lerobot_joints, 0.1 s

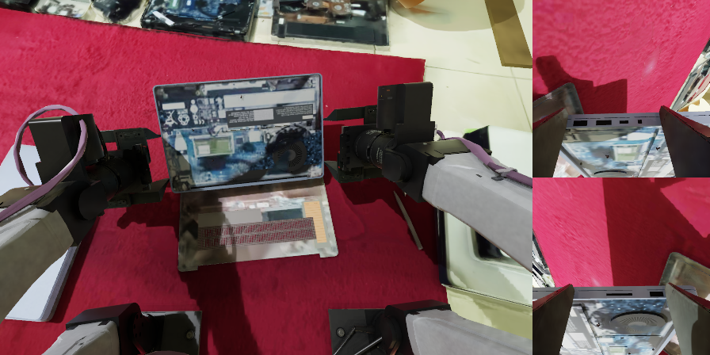R joints 6 82 41 -9 -2 90, 355 -139 84, 63 11 -77, -76 -8 -64, 87. L joints 7 69 31 -13 3 -89, 313 215 82, 65 3 -76, 76 8 65, 87. Camera 64 7 554, 40 -2 -91, -1 -100 2
{"right_j1.pos": 6.4, "right_j2.pos": 81.9, "right_j3.pos": 41.0, "right_j4.pos": -9.5, "right_j5.pos": -2.2, "right_j6.pos": 90.1, "right_grip.pos": 100, "left_j1.pos": 7.0, "left_j2.pos": 68.7, "left_j3.pos": 31.2, "left_j4.pos": -12.5, "left_j5.pos": 3.0, "left_j6.pos": -89.1, "left_grip.pos": 100}

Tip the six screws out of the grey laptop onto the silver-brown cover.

{"right_j1.pos": 7.7, "right_j2.pos": 76.6, "right_j3.pos": 36.2, "right_j4.pos": -2.7, "right_j5.pos": -9.1, "right_j6.pos": 89.3, "right_grip.pos": 100, "left_j1.pos": 6.5, "left_j2.pos": 63.7, "left_j3.pos": 27.4, "left_j4.pos": -6.7, "left_j5.pos": 10.4, "left_j6.pos": -88.0, "left_grip.pos": 100}
